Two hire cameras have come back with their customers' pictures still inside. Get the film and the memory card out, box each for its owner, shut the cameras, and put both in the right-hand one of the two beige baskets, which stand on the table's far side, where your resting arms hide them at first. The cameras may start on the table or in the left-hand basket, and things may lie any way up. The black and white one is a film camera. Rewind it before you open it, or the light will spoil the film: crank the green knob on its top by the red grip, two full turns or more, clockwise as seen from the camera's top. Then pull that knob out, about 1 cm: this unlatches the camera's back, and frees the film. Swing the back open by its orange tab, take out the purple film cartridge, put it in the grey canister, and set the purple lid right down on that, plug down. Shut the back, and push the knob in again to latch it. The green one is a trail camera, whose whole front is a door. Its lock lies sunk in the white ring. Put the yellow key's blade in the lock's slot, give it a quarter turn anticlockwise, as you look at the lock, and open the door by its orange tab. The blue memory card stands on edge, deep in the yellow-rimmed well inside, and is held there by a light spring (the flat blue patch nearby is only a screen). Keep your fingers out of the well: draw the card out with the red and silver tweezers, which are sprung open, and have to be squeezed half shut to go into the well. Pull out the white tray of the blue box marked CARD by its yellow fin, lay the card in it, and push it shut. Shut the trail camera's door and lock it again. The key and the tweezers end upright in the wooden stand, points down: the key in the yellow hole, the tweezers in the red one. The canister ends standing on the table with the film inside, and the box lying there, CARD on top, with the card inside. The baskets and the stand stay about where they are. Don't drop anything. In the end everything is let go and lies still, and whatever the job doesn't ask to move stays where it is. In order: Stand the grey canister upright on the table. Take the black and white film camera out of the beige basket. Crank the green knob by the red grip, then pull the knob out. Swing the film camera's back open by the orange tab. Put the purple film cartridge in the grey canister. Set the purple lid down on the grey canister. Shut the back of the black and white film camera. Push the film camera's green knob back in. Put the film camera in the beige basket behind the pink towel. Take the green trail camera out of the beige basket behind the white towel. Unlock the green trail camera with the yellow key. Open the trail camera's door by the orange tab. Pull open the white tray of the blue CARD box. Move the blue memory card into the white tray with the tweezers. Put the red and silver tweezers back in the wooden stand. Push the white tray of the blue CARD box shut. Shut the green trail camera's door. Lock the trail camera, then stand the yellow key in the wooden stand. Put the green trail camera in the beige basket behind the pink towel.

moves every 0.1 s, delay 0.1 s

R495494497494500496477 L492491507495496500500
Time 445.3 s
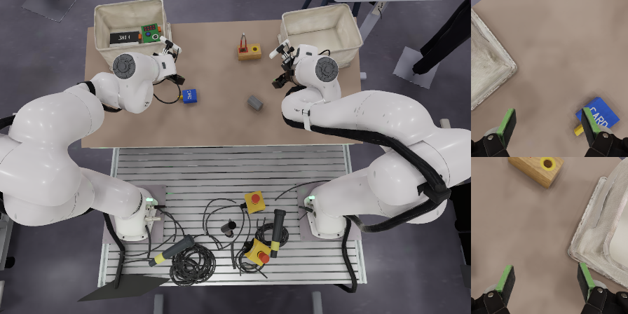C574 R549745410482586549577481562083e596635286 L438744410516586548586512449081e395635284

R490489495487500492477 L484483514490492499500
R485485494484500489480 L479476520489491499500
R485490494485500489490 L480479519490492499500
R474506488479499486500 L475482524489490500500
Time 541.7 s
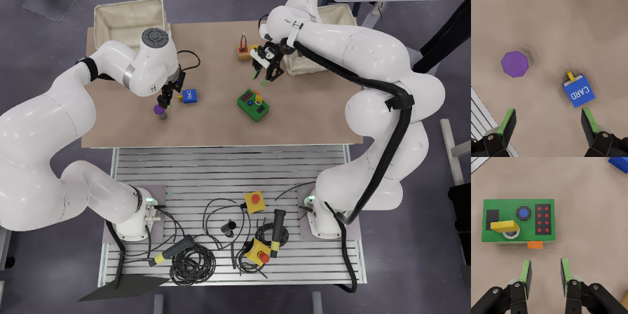C574 R525748401462584462430501571042e592644325 L442738381494600506536497593081e388635279

R503502497498500503500
R496497501
R498498500
R502500501
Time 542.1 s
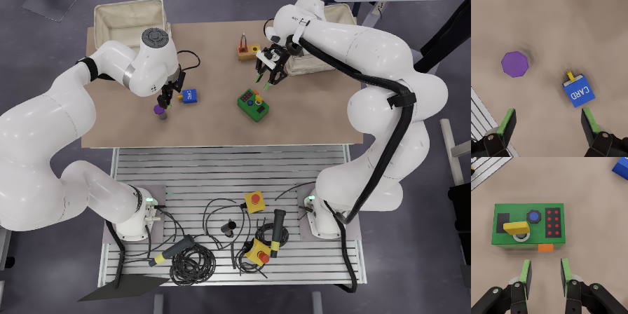C574 R527749399458581458430501571042e594644326 L442738381494600506536497593081e388635279

hold
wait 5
R495510496501500499500
R490520491501501499500
R488524489
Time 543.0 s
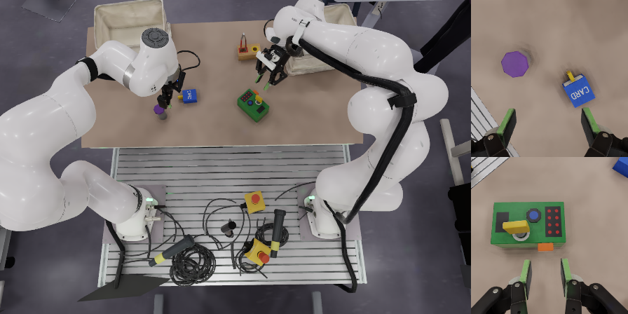C574 R526751399459581459430501571042e594644326 L442738381494600506536497593081e388635279

R489519492
R494507498
R497502500
R499499501500500500460
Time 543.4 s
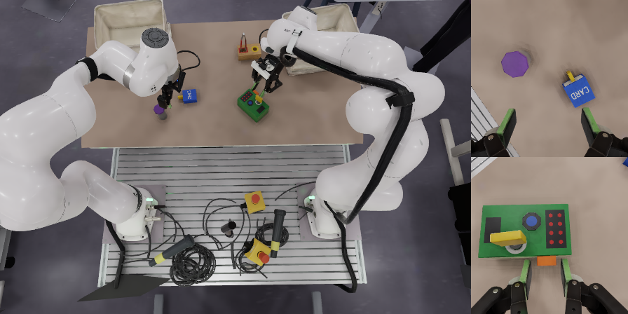C574 R523757395459582460430501572042e593644327 L442738381494600506536497593081e388635279

R499499501500500500460
R499499500500500500462
R499500500500500500471
R500500500500500500476
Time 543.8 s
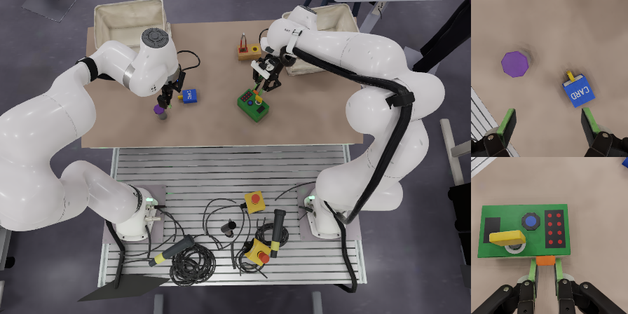C574 R523757396459582460430500572024e592644326 L442738381494600506536497593081e388635279

R500500500500500500476
R499495500505500495476
R499490499509500490490
R497485497514500485490
R496484495514500484490
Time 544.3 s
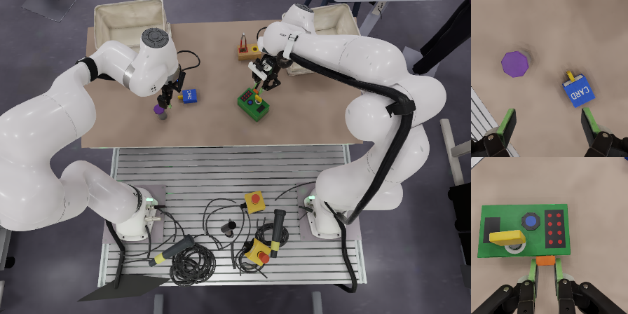C574 R523755396467589468430500572024e590642321 L442738381494600506536497593081e388635279

R496484496516501482490
R495483495516501481490
R493484493517500481490
R493485493517500481490
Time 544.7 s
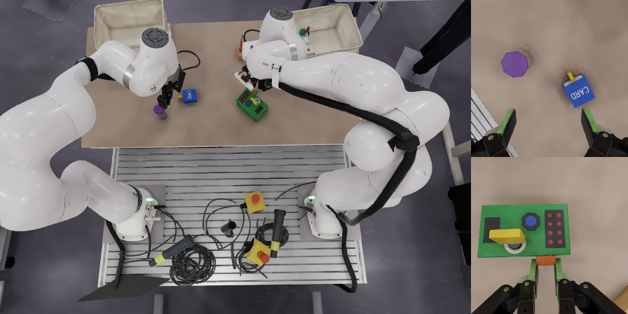C574 R521748394490599491430500571024e586637306 L442738381494600506536497593081e388635279

R492486494517501481490
R491487493517501481490
R490489492517501481490
R490490491517501481490
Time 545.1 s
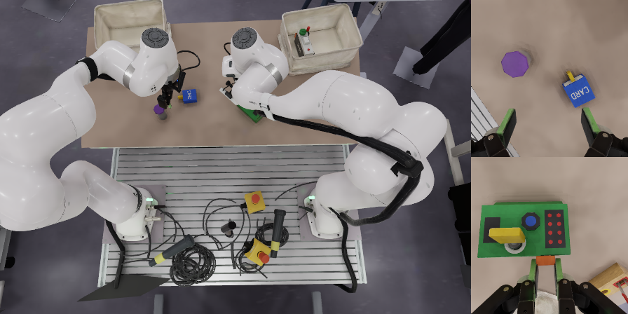C574 R517742390516597516430500571024e583636297 L442738381494600506536497593081e388635279

R489492491517501481490
R488494491517500481490
R488496490517501481490
R488498490517501481490
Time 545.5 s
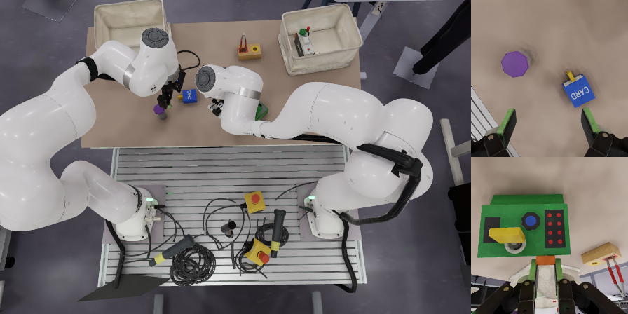C574 R513738385540582540430499571024e580637299 L442738381494600506536497593081e388635279

R488500491516501482490
R488501491515501483490
R490503493513501485490
R491504494511501487490
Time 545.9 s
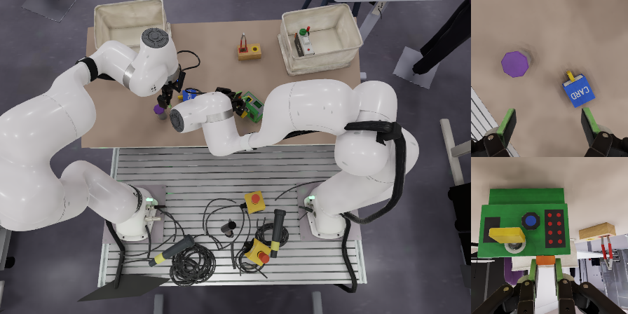C574 R508737380557558558429500571024e572642311 L442738381494600506536497593081e388635279

R495504498506501493490
R499504501
R501504503
R501504502
